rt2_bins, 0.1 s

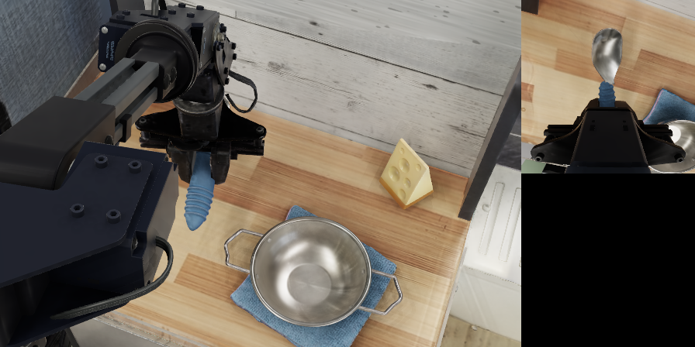R 308 69 62, -1 0 -100, 30 -95 0, 18. Camera -9 -116 593, 51 22 -83, 39 -92 0

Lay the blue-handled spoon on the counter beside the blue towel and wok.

0 131 127 129 129 128 144 255
